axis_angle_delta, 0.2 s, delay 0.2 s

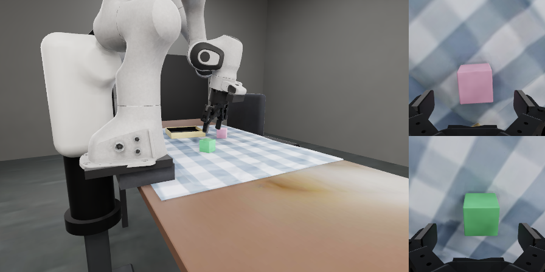R 295 -117 92, -12 21 -97, -88 -48 0, 85. L 471 85 94, 0 0 -100, -69 -73 0, 85. Camera -125 -870 247, 45 87 -21, 89 -46 0

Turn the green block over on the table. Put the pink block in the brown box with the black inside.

right position: -0.9 0.9 -5.4; rotation: -0.62 0.36 0.69 0.2
left position: 0.0 0.2 -5.6; rotation: 0.11 0.16 0.98 2.4
